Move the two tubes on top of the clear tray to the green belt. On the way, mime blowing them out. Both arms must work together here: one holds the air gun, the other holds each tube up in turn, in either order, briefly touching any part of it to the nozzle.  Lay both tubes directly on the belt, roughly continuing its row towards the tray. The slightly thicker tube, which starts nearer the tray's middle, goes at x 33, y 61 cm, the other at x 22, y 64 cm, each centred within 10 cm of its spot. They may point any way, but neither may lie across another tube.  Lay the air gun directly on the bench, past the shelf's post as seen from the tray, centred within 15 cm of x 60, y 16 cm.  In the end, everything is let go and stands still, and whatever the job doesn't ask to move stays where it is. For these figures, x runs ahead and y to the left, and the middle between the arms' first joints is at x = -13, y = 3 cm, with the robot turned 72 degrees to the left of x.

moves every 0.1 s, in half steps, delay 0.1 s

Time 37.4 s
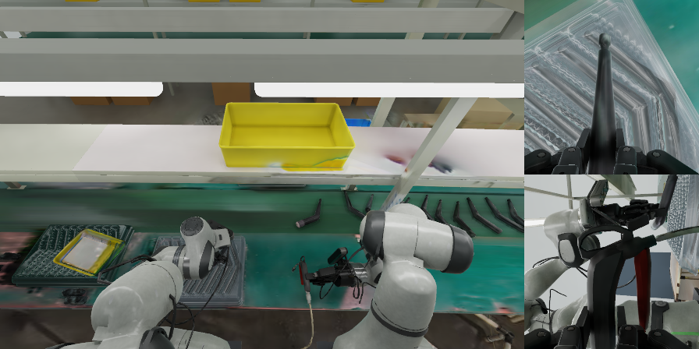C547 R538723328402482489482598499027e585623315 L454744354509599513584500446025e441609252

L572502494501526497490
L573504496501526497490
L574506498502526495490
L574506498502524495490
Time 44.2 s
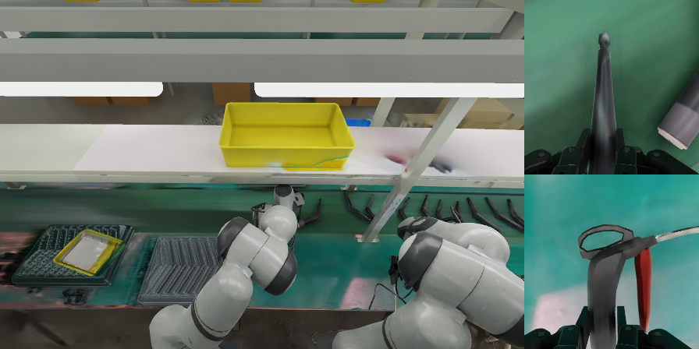C547 R643757344478597496591519464027e592612289 L533768425514596525588500452025e495643315

R566526506495502478490 L532504547499486503490
R563530503495502480490 L533502549501486502490
R559532504494500483490 L527502545501488502490
R536524502496500491490 L515504528501494502490
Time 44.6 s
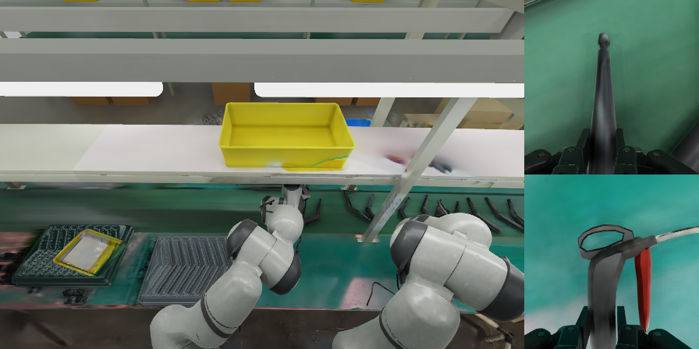C547 R656762345492599494592506462027e592615298 L540769433511596526592500461025e499651318

R521526502498500495490 L513504525501496502490
R516528502500500496490 L511504524500494500490
R519532498499498494490 L513506525500494500490
R515530500498498495490 L510506522
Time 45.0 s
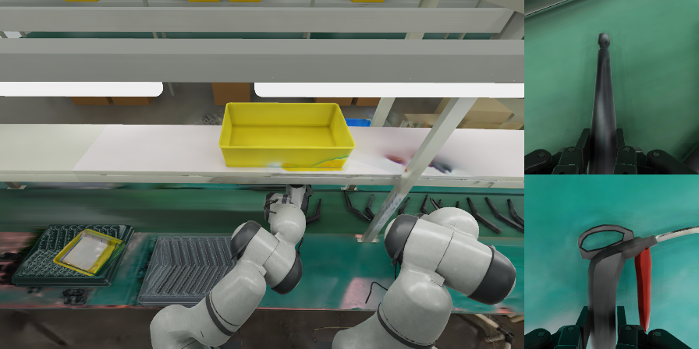C547 R660768346495600493592502461027e593618304 L543770437510596526593500464025e501656319

R510516502 L503504516501498502490
R506514499 L500506509
R503516497 L499508507
R503518497 L499510507
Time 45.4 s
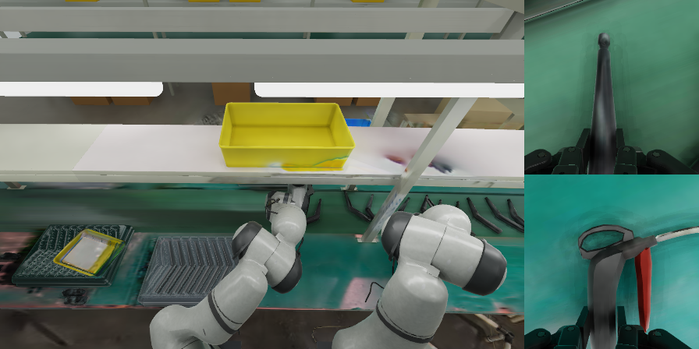C547 R661770346496600493592501461027e594620308 L544771438510596526594500465025e501659321

R504518498 L500512509502498499490
R504518498 L500510509
R504516498 L501508506
R501510497 L501504506
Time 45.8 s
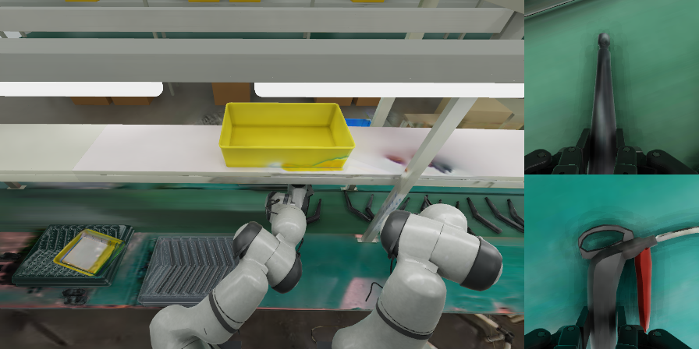C547 R661773346496600493592501461027e595622310 L544773439510596526594500466025e501660321

L501502506
L498502505
L500502504
L500502504
L498502505
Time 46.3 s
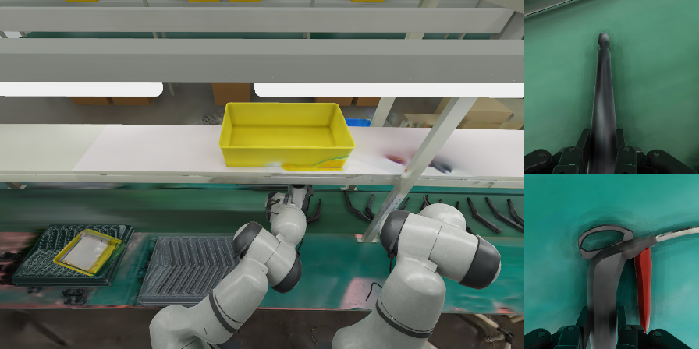C547 R661774346496600493592501461027e595622311 L545773439510596526594500466025e501660321

L498500505
L498500505
L500500504
L500500504
L500502504
L499502503
hold
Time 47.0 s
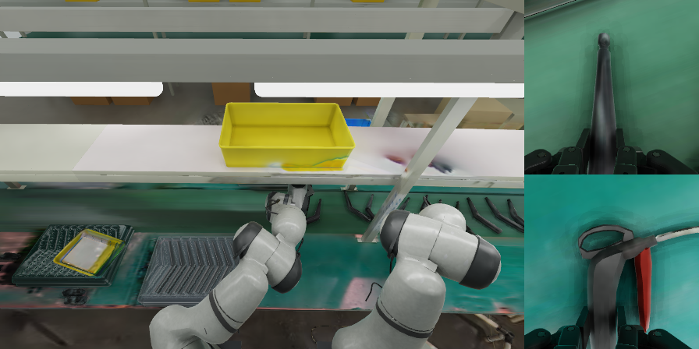C547 R661774346497600493592500461027e595622311 L544773439510596526594500466025e501660321

hold
R500498500500500500514 L499496503500500500535
R500496500500500500512 L499494503500500500535
R500472500500500500512 L497472499514500496535
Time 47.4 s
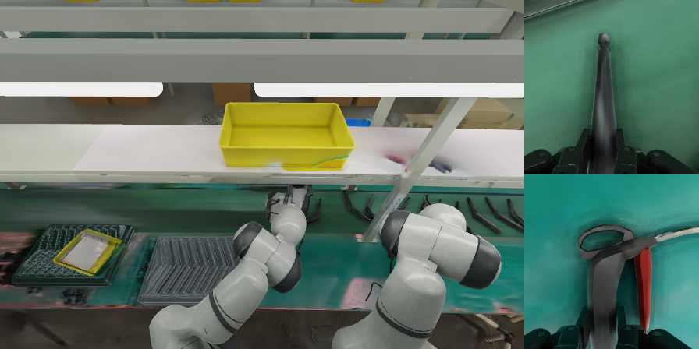C547 R661773346497600493592500462033e594621309 L545772440510596527594500466034e501658320

R499450498500500500506 L497452493525500491526
R497436499 L489452470526500490516
R497440497 L482466455517500494507
R498446496 L476484452508500499500
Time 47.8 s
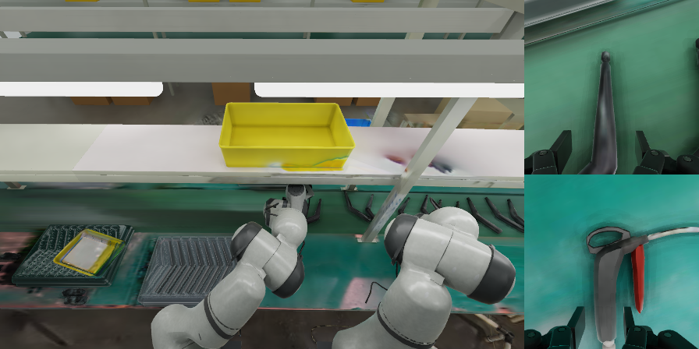C547 R661762346497600494592501462039e593616301 L543763436515590542594500466060e501650315

R498446496 L477492449
R498466496 L484498465
R498472496 L488498473
R497474499 L489500474
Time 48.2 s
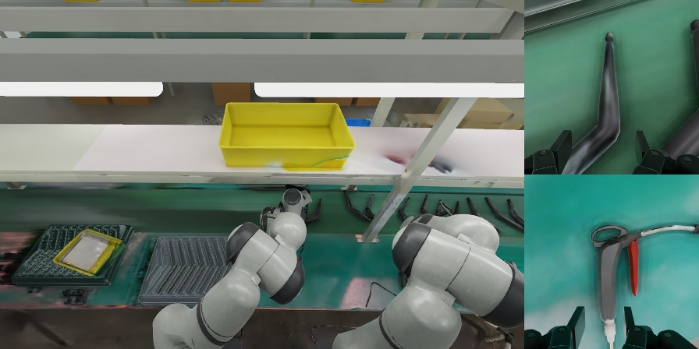C547 R661754346497600494592500462039e592613293 L540762429515589542594500466060e499643310

R496464502 L486498469
R498474496 L490496478
R500484496 L496498491
R497488499
